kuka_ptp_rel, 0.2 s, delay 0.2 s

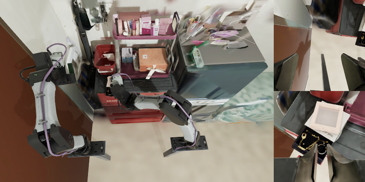R joints 59 119 75 16 30 17, 350 130 76, 82 39 -41, 42 -91 -2, 18. L joints 16 79 82 -54 7 9, 327 380 234, 63 6 -78, 9 -100 0, 86. Camera -122 24 923, 47 -3 -88, -5 -100 1

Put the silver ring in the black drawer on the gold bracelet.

R: PTP_REL {A1 0.01, A2 -0.08, A3 0.08, A4 -0.34, A5 0.12, A6 0.22}
R: GRIP(3.0)
L: GRIP(86.6)
